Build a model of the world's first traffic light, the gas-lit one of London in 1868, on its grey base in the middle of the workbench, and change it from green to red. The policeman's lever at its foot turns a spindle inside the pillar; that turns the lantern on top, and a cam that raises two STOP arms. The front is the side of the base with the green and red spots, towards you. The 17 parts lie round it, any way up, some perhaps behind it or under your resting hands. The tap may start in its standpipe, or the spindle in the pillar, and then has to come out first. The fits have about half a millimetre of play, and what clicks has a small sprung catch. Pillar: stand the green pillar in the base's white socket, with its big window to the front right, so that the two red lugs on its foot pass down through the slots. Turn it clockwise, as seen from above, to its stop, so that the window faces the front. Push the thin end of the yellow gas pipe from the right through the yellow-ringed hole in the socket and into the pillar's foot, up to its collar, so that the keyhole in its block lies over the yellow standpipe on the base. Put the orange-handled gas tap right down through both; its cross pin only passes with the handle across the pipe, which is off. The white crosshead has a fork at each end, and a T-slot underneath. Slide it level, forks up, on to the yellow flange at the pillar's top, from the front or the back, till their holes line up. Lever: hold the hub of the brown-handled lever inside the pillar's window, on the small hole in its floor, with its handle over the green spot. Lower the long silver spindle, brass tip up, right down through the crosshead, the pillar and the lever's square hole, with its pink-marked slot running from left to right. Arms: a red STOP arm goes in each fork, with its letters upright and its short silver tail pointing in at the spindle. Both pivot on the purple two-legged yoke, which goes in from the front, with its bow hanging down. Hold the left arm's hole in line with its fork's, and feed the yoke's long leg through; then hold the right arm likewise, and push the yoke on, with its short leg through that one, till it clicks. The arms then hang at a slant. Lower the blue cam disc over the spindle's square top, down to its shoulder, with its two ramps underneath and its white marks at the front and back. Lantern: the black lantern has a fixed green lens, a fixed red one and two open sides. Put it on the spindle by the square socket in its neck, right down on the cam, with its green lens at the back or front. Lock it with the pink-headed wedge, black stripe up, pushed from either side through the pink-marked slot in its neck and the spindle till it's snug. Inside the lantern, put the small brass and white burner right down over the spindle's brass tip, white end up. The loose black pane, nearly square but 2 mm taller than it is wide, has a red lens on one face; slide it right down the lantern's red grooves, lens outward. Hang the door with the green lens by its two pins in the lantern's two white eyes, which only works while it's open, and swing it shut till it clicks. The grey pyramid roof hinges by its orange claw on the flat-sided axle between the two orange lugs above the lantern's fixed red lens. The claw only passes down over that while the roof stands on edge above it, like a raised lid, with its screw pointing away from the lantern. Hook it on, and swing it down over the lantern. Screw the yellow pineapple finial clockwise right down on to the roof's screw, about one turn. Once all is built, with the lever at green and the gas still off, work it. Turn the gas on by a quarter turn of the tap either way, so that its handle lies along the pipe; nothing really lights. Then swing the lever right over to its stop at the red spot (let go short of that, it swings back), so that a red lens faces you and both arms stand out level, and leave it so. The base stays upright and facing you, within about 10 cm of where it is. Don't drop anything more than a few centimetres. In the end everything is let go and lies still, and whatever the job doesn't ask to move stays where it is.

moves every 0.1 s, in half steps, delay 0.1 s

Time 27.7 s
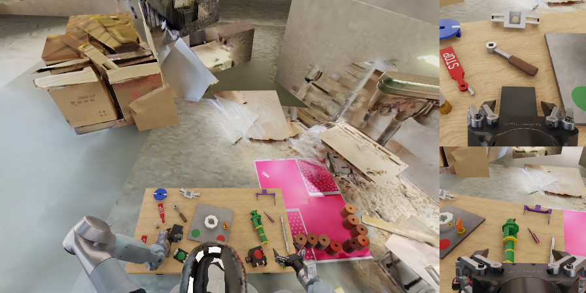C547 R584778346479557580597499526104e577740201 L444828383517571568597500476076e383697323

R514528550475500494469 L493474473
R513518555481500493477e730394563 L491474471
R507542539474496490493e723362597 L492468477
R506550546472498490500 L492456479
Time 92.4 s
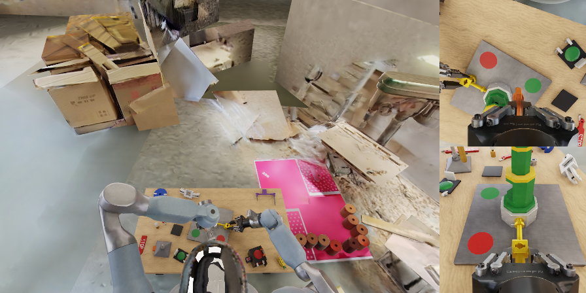C547 R519821386431571515521500598026e606755292 L487784369492597524404500470009e414669343

R485498505
R488498504
R494498503
R498498502
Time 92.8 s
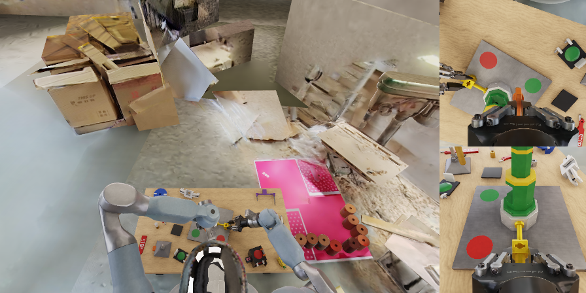C547 R517821386431571515521500598026e605755292 L487784369492597524404500470009e414669343

R496498503
R496498503
R500500500
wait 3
R500500500500500500514
R500500500500500500511
R500500500500500500508
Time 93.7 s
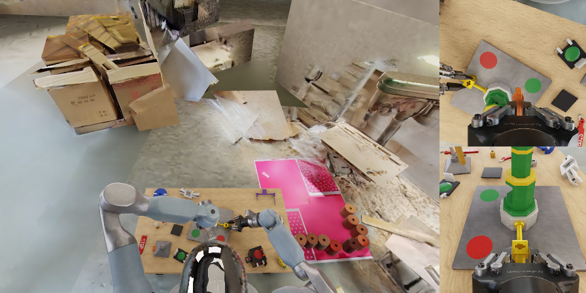C547 R517821386431571516521499598031e605755292 L487784369492597524404500470009e414669343

hold
hold
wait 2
R513486496 L527504514500512500493
R527472493 L552508530500526500493
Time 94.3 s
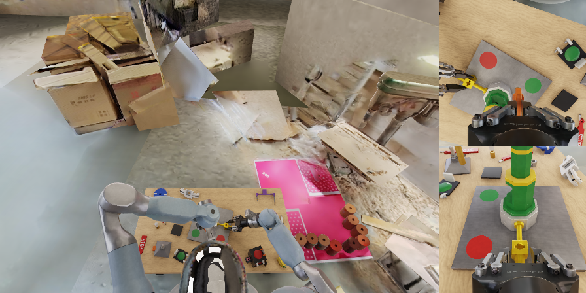C547 R517820386431571516521499598035e605755292 L488784369492597524404499472009e415669343

R530474495 L550508530502522500493
R531474489 L546512531502520500493
R537470480 L556520533500526500493
R538474484 L548518531498522500493
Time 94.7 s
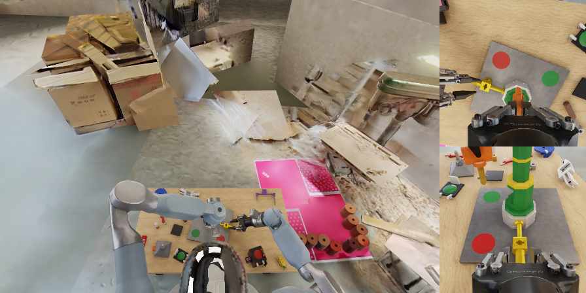C547 R523814385431571516521499598035e610752290 L498787375497597526400499490009e422671346

R540476475 L543524527500520500493e525534514
R549474463 L546532531500522498493e525544514
R557472462 L551538524498522498493
R555472463 L545538529500520500493
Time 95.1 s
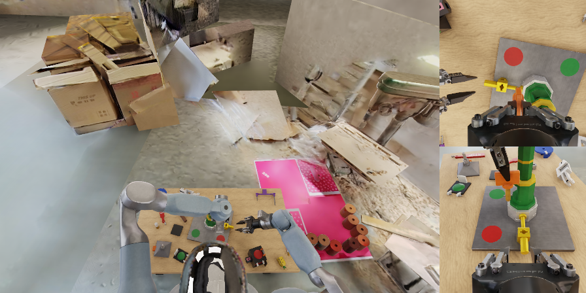C547 R532809379431571516522499598035e617747284 L508792381502597526400500507009e428676349

R555472463 L541542526500518500493
R551476465 L532542523500516500493e520554509
R533484476 L519528515498510500493e505550505
R525488480 L511520502
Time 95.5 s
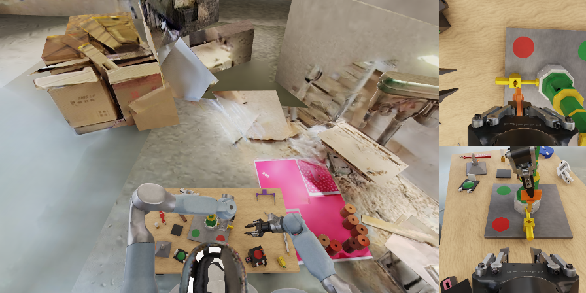C547 R543803373431571516522499598035e624740276 L516799386505597525402499521009e434683352

R525486480e511488478 L505514505
R527488481e511488478 L504514501
R522490484 L502514500e490534500
R518492487 L500512500e488538498
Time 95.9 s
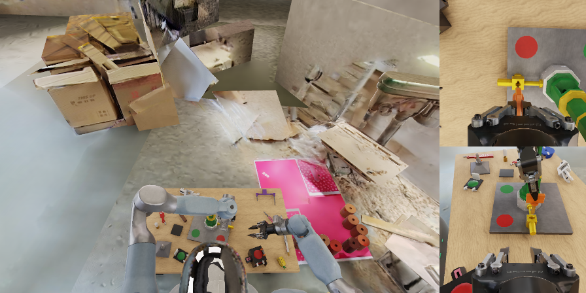C547 R547801369431571516522499598035e627737272 L517802387505597525402500521009e435687352

R514494489 L501510496
R512496490 L500506500
R511496490 L498506502
R511496492 L498506502e491524497
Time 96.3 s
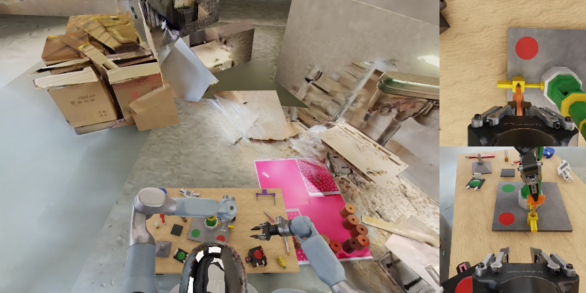C547 R550799368431571516522499598035e628735270 L517804386505597525402500521009e434692352

R511496492 L500506500e489528498
R509496492 L500506498
R505498495
R504500497
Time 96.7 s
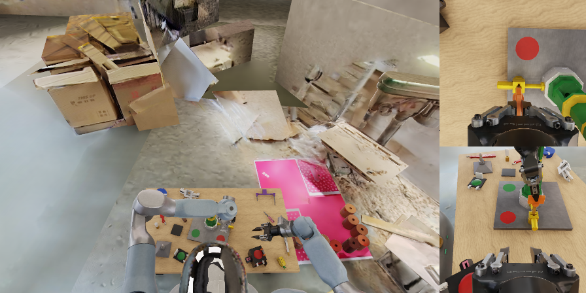C547 R551799367431571516522499598035e629733269 L517805386505597524402500521009e433695351

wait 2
L498502502
L500502502502498500493
L500502500
L500504498
L498506498
